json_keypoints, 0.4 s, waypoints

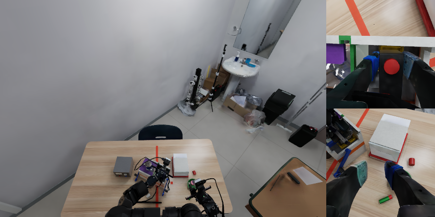R 209 -224 248, 80 30 -51, 35 -94 0, 22. L 352 -50 109, 49 -9 -87, -45 -88 -16, 28. Camera -86 -20 1222, 70 -3 -71, -3 -100 2
{"right": {"points": [112.0, -260.0, 309.3, 201.3, -204.4, 247.7, 215.9, -243.7, 247.8]}, "left": {"points": [293.7, -39.8, 213.5, 341.6, -71.4, 105.4, 363.0, -29.3, 113.1]}}

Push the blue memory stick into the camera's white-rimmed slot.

{"right": {"points": [111.9, -260.0, 309.3, 201.0, -204.0, 247.7, 216.0, -244.2, 247.8]}, "left": {"points": [292.7, -40.7, 203.4, 349.5, -61.2, 99.3, 358.5, -43.7, 102.6]}}
